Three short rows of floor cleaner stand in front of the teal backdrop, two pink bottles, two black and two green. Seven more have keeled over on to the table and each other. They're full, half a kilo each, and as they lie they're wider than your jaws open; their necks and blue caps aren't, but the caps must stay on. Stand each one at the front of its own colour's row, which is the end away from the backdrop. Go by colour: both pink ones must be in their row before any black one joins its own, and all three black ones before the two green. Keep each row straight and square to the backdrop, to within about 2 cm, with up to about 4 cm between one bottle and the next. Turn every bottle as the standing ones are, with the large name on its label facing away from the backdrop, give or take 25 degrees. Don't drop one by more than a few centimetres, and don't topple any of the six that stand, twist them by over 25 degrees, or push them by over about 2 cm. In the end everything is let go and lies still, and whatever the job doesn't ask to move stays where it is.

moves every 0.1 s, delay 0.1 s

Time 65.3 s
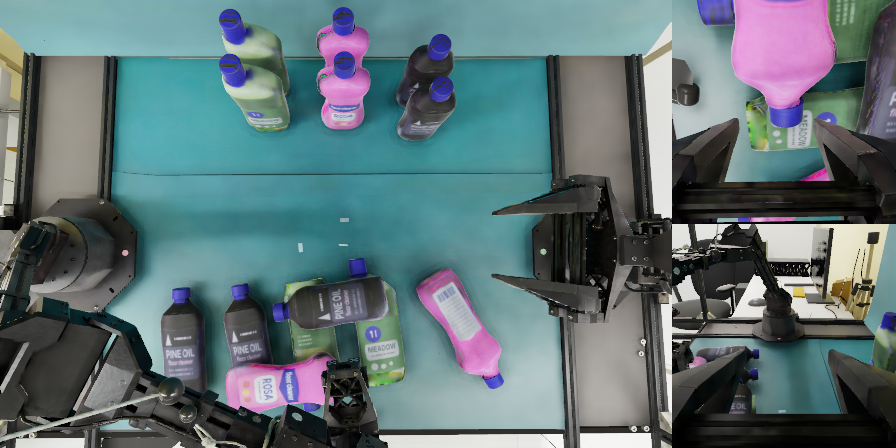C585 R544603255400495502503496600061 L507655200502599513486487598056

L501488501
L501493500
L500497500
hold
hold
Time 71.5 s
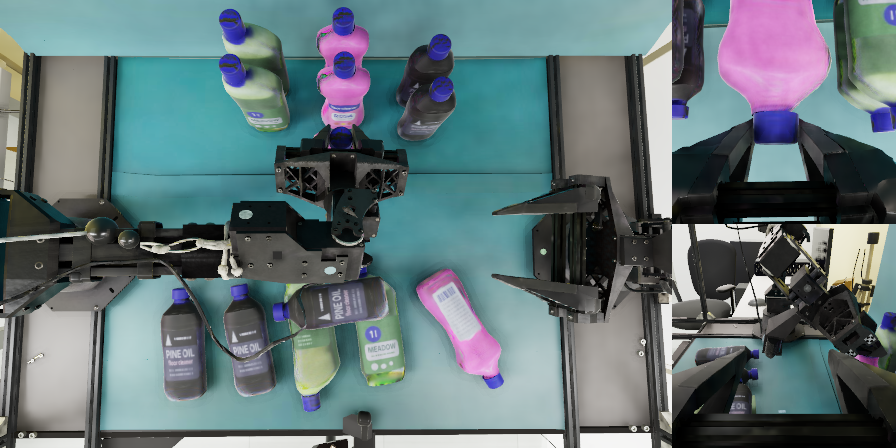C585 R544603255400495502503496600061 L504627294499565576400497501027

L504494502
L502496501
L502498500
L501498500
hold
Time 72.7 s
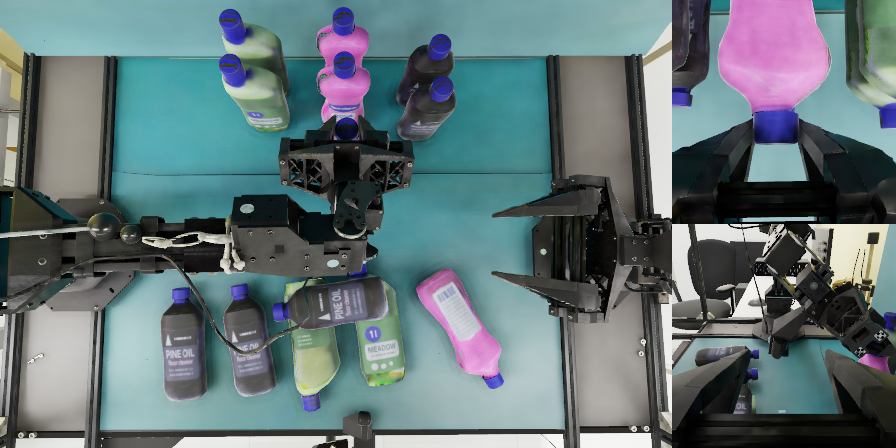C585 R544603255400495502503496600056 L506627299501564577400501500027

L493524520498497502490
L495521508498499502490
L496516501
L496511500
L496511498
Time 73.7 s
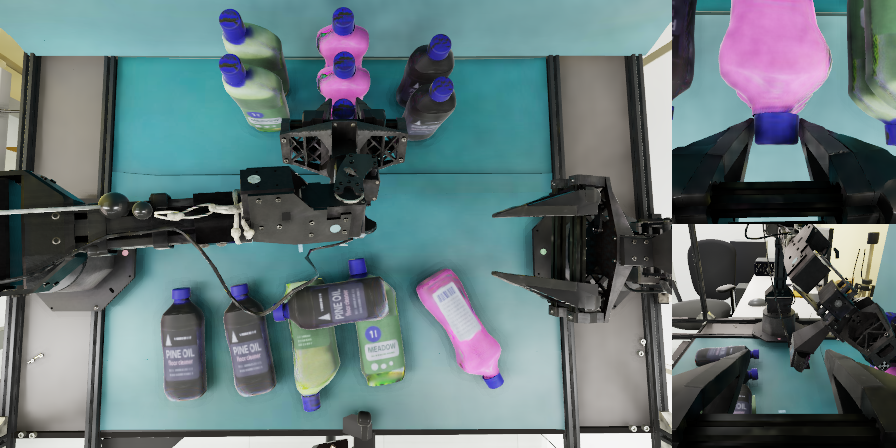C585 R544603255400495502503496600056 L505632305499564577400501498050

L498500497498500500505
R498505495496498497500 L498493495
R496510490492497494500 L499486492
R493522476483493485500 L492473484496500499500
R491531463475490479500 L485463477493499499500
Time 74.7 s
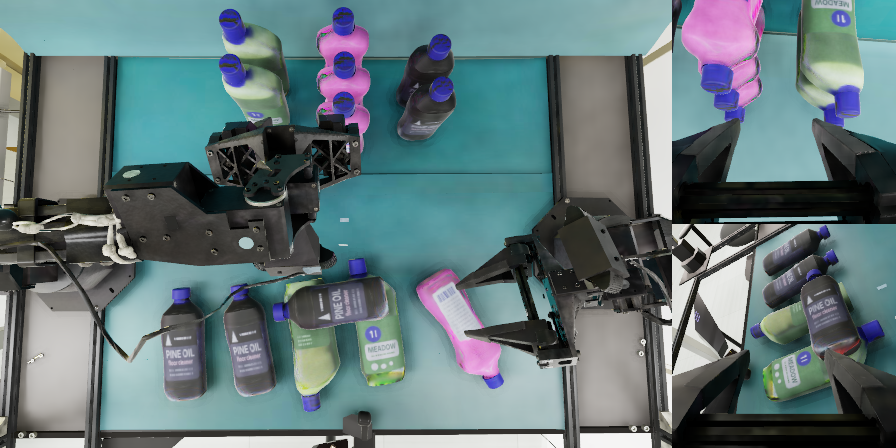C585 R543628232414546476504553585056 L486615290499580561400505492054

R521538456487503465500 L442506467480498500500
R531545453488505459500 L430505461477497499500
R541545460497510459500 L428509459477497500500
R548544468504515459500 L428514458476496501500
R551539471512521466500 L430519456476497501500
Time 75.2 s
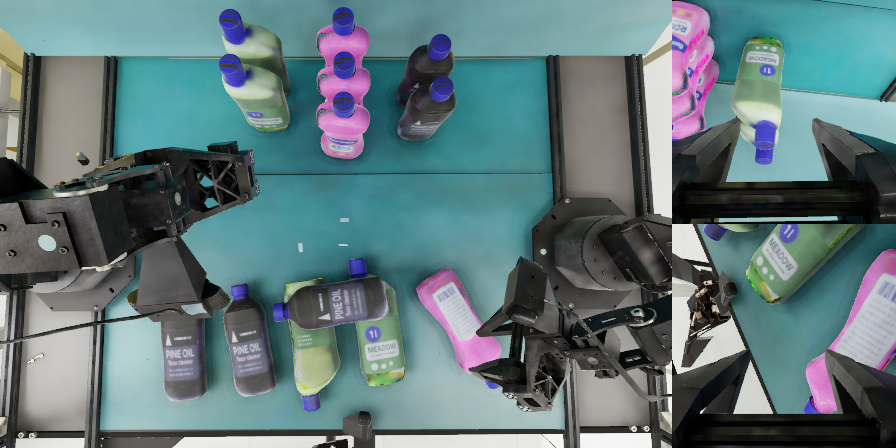C585 R558650214454585476551547572056 L458615274501594535401506487054

R549533472518525473500 L431521455476497501500
R540525469517523486500 L439524458478498502500
R531517467514521496500 L445524460479499503500
R518508471508514503500 L461521470484499504500
R509502477503508505500 L474517478488499504500
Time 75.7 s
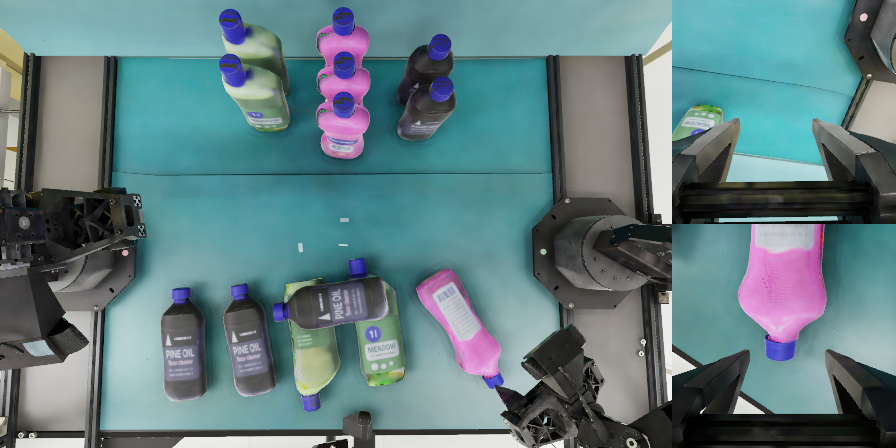C585 R576663201475596509583517552056 L432620259503600508401505484054

R501497488501503504500 L488514487493499504500
R499495495 L495511492495500504500
R499495499 L499510494496500505500
R500494499 L500509495497500505500
R500494499 L501508495497500504500
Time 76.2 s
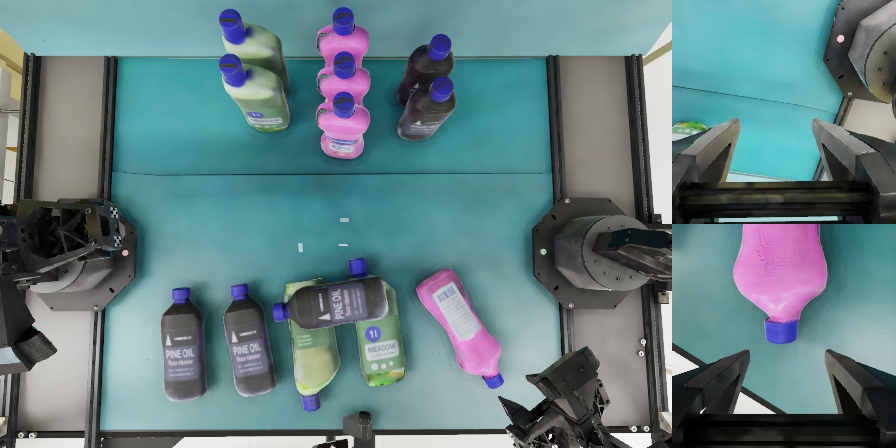C585 R576664198473596511585518550056 L429621256504600504402505483054

R499494499 L500509495497501505500
R499495499 L500507496497501504500
R500496499 L500504498
R500497500 L501502499
hold
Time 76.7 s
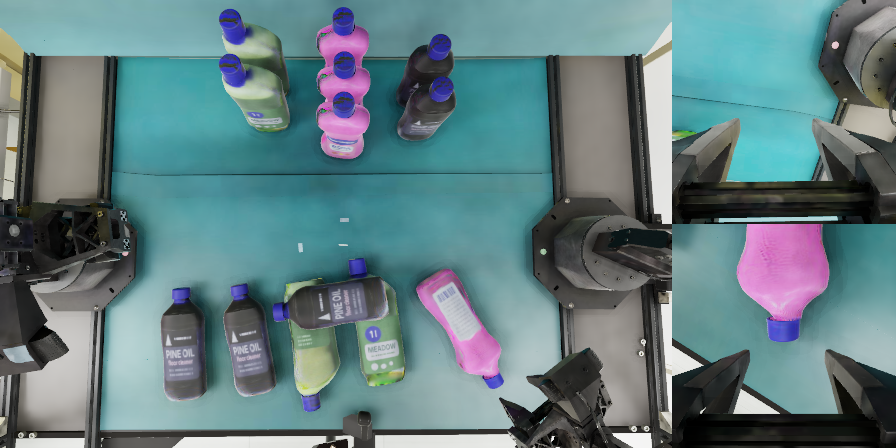C585 R576663198472595511584520550056 L429623255500600501402500483054

hold
hold
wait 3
R499505500
R497509500
R494520503500500501500
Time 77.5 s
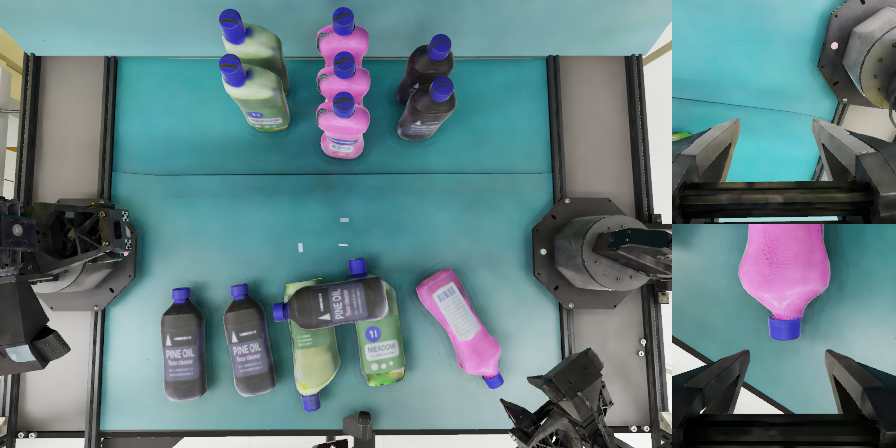C585 R576663197471595509584521550056 L429623255500600501401500483054

R492530506
R491536509
R491537511503500500500
R494529510
R497522509
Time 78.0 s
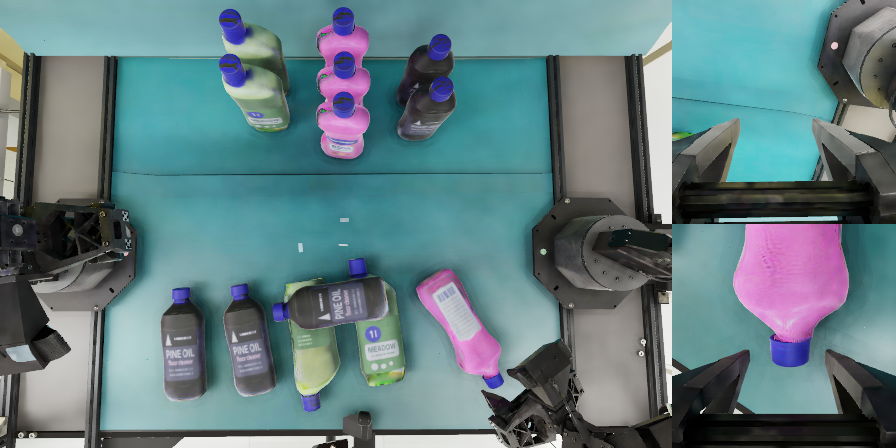C585 R572674198469595509583523551056 L429623255500600501401500483054

R500514508
R501509508
R501505507501501499460
R502505507501501499460
R501504506501501499460
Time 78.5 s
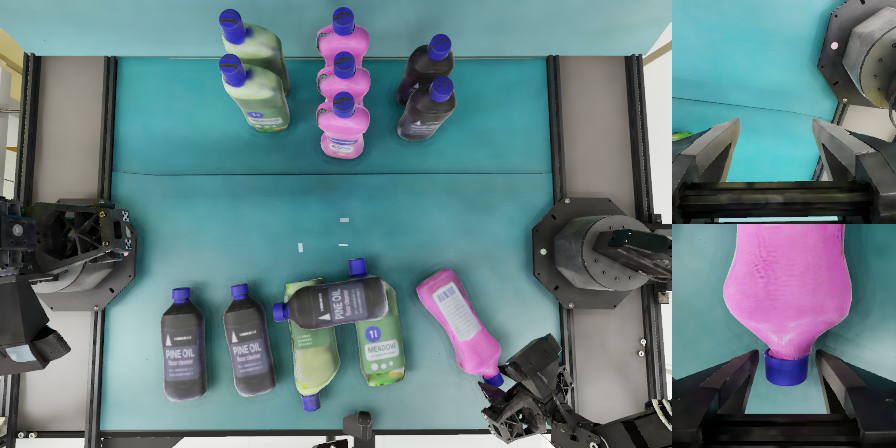C585 R571677199469595509584522550028 L429623255500600501401500483054

R501503503501500500473
R501502502501500500473
R501502503501500500473
R500496504
R500489505501501499490
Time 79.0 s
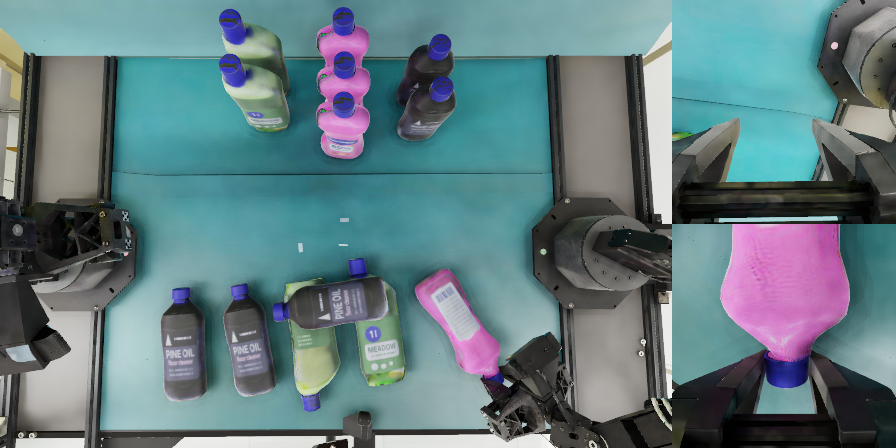C585 R571677199469595509583522550027 L429623255500600501401500483054

R497471510501504498490
R493453511500506499490
R486435515499508499490
R483426519499508498490
R477425528496508496490
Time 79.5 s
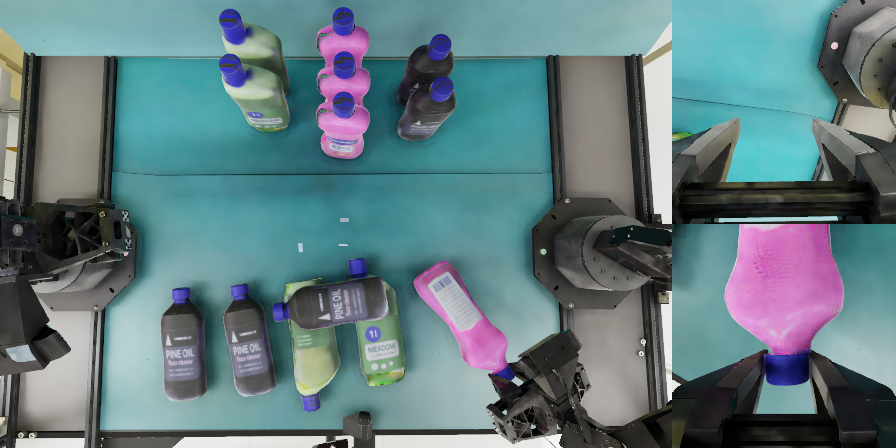C585 R569659206475596515588516544028 L429623255500600501401500483054

R473428535494507494490
R468436543486506490490
R466444549480505487490
R463447550473505486490
R463447546469504485490
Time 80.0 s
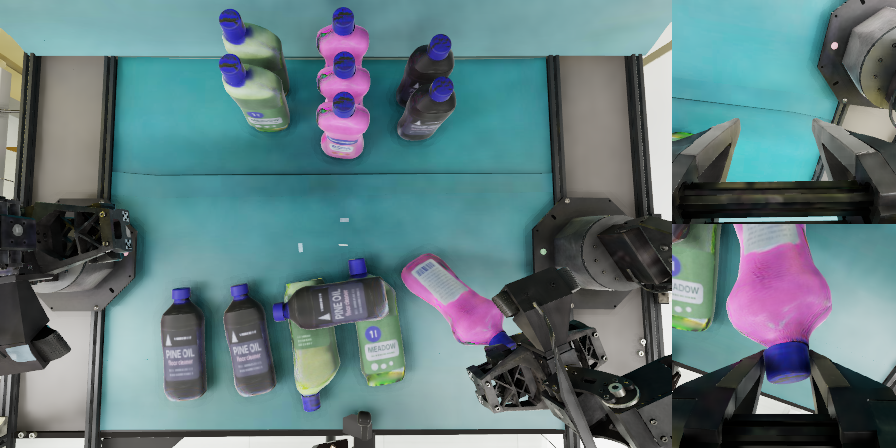C585 R556635226496600496593505536028 L429623255500600501401500483054

R465441538472503488490
R467436532476503491490
R466435528483504495490
R464437529488506498490
R458453535492510501490
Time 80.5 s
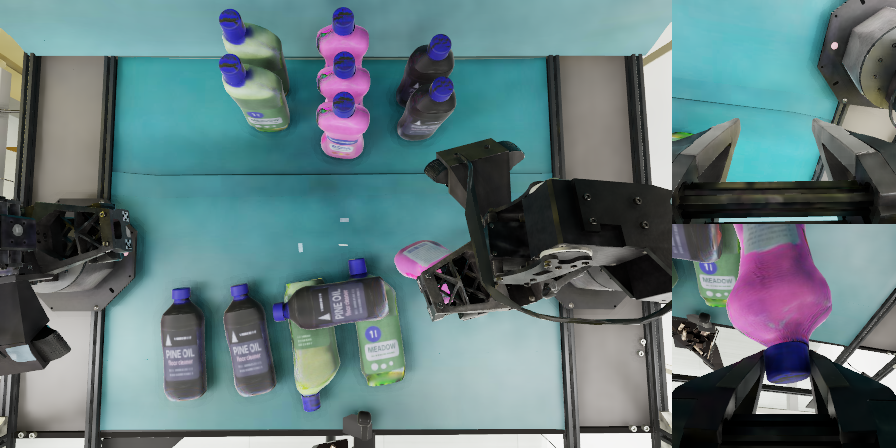C585 R541612243512593466596498527028 L429623255500600501401500483054

R453469541493514502490
R449491547494518502490
R447505549495519503490
R448518548497519504490
R448523546498518505490
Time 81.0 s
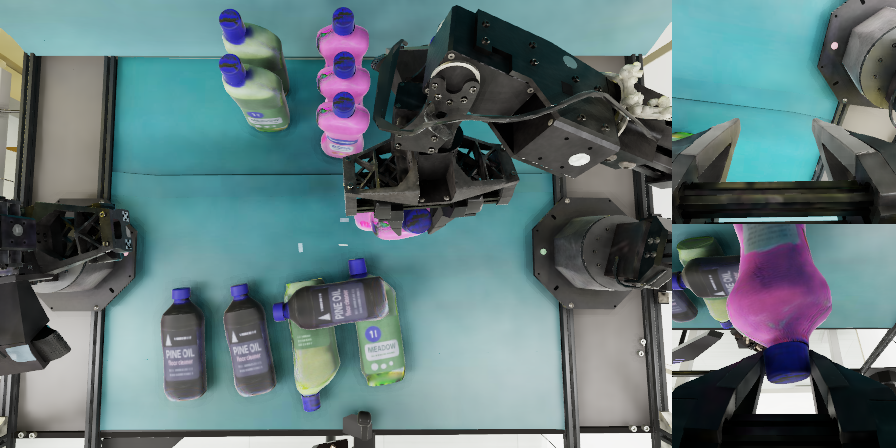C585 R519613265504590457600496501028 L429623255500600501401500483054

R455523539498515505490
R461519533499512506490
R472509522500508506490
R480501513500505505490
R488492504500502505490
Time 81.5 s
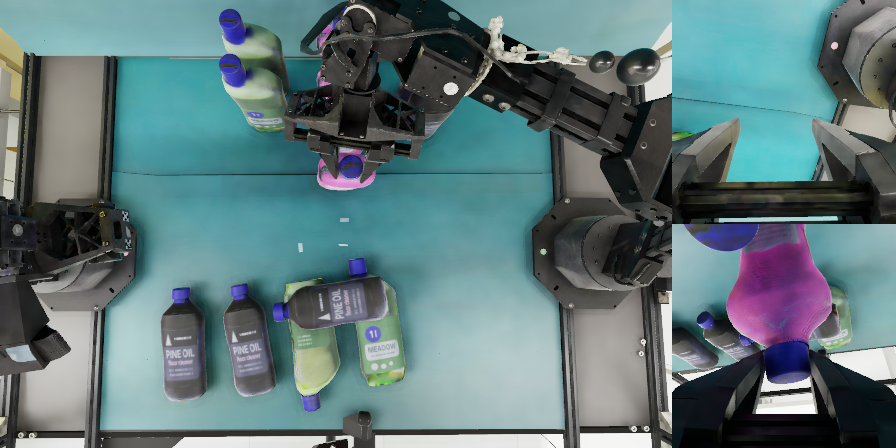C585 R505627279496590456598496483028 L429623255500600501401500483054

R493486499500500505490
R496483497500500506490
R497482497500500506490
R497483496500500506490
R498482497501500505490
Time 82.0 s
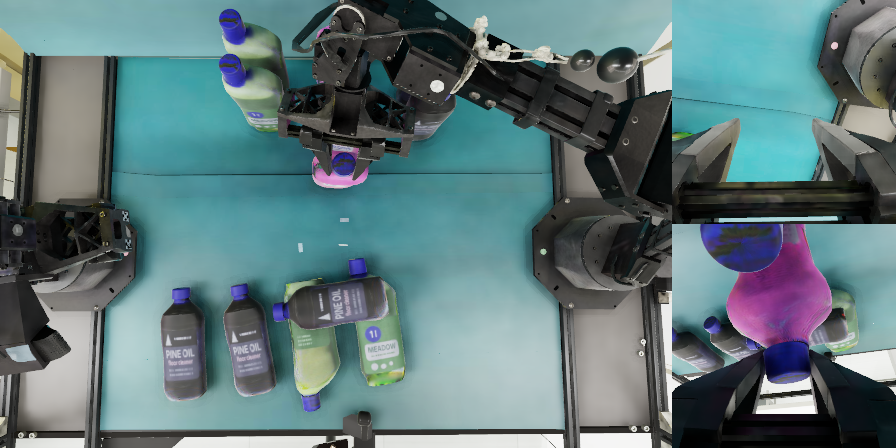C585 R503628280496589455598496483028 L429623255500600501401500483054

R498483497501500505490
R499485499501500504490
R500488499501500503490
R500492499
R500496500
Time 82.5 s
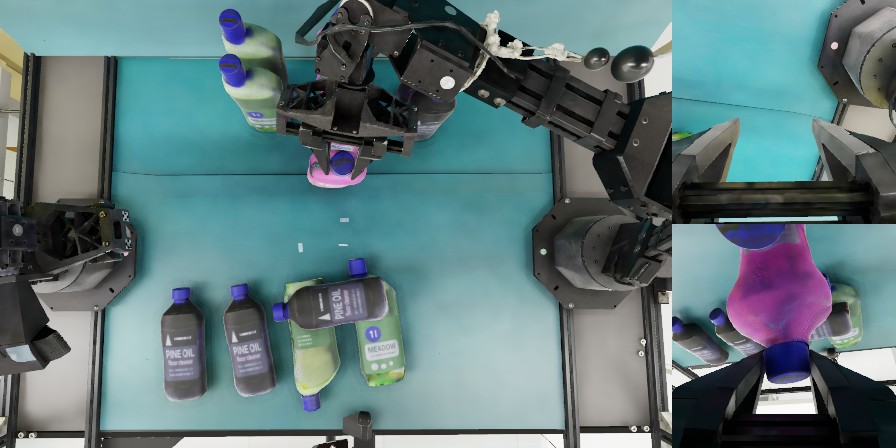C585 R503624279492589456598500483028 L429623255500600501401500483054

hold
hold
hold
R501503502499498499490
R501507505499497498490
R503516512498493495490
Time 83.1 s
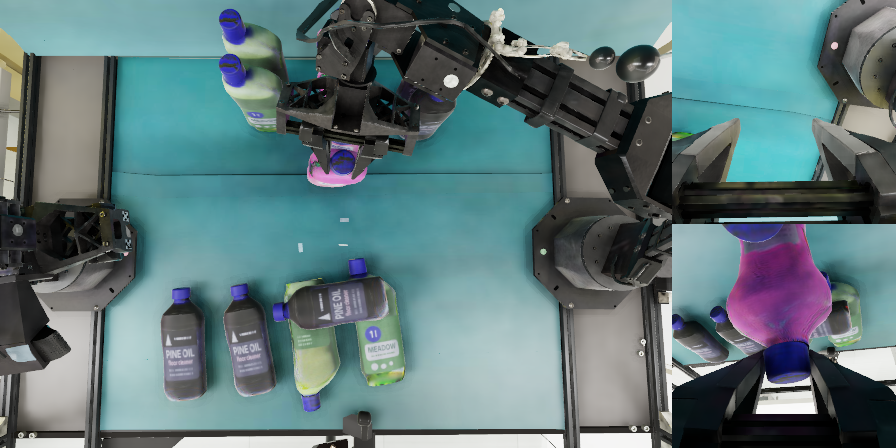C585 R503623279493589456599500484028 L429623255500600501401500483054

R504527518497491492490
R503534516497493491490
R502533512498496493490
R501527506498498496490
R500523503499499496490
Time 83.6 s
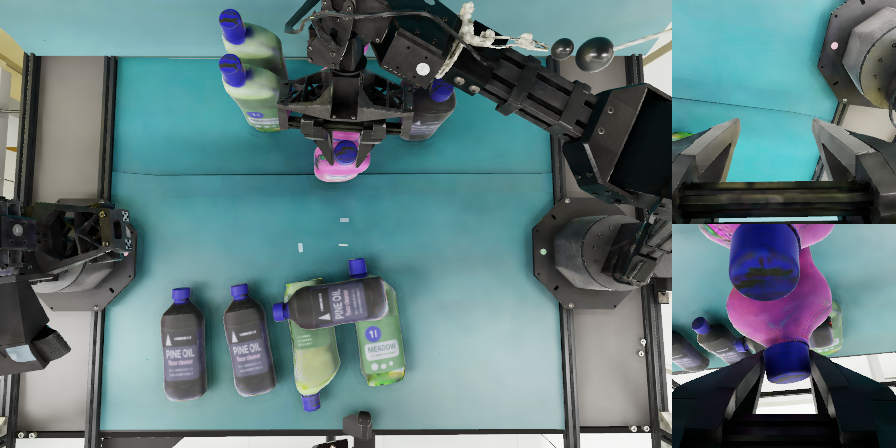C585 R504629284501589454600495493028 L429623255500600501401500483054

R501520502498499496490
R501518501498499496490
R502517501498499496490
R501516500498499496490
R502511499499499497528
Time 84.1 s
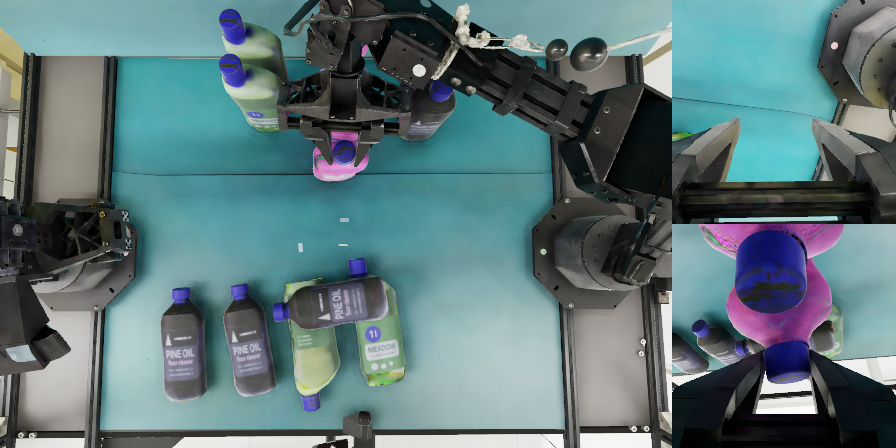C585 R504630284501589454600495493028 L429623255500600501401500483054

R504505498499499497528
R503503498499500498523
R502503499499500498505
R501497502
R501491503
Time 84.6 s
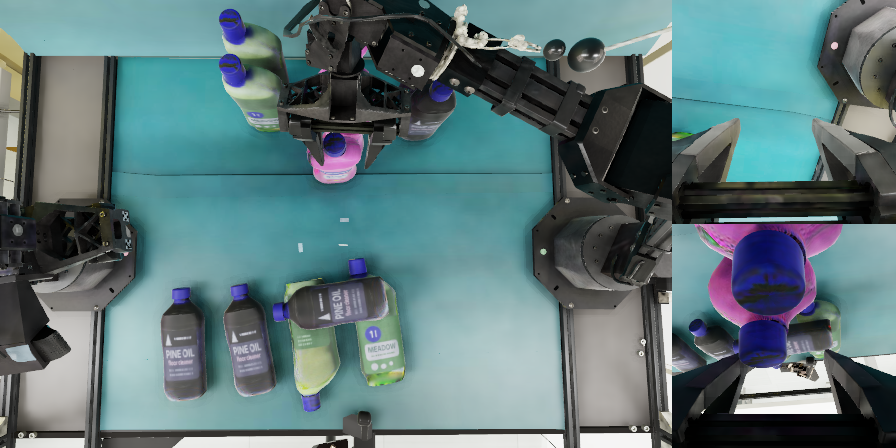C585 R505629284502588453600494494055 L429623255500600501401500483054

R503478502501500498500
R506469501503500498500
R520465491506500498500
R533464483508500498500
R548468472511499499500 L502504497498501499500
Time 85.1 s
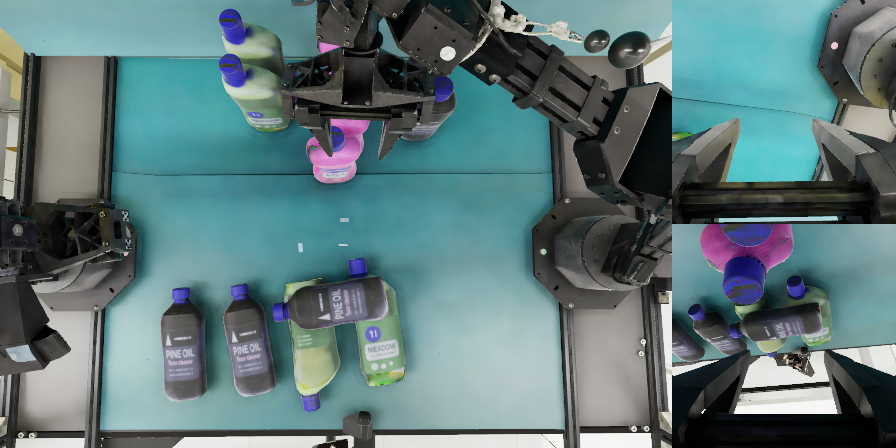C585 R511613282501591459600496494055 L429623255500600501401500483054

R558479466512498499500 L505509493496503498500
R566494468513498499500 L513522484490507495500
R570504472513497499500 L520533477486510492500
R571516478513496498500 L529545471481510488500
R571525482513495498500 L534552467478510486500
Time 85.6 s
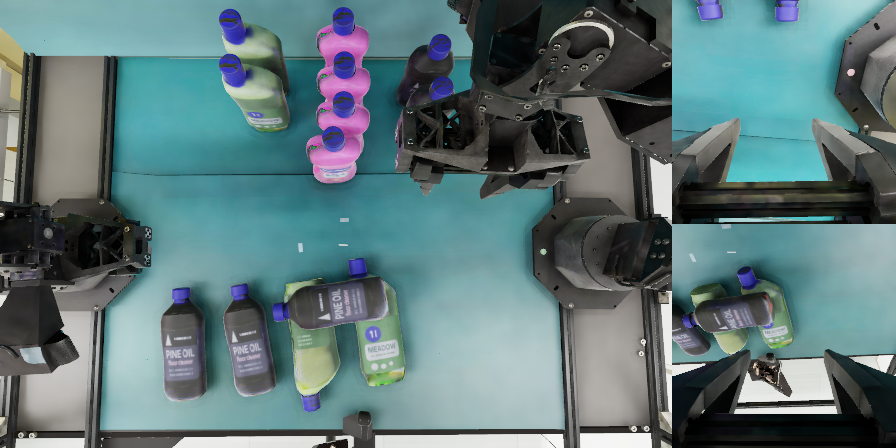C585 R540605268498597477600501496055 L436633247509598485400508495054

R570534486512495498500 L537557472479503484500
R569540489512494497500 L538559478481497483500
R561544494511495496500 L534554489486492486500
R552544496510494496500 L528550496490489489500
R536537499507496495500 L519536502494490493500
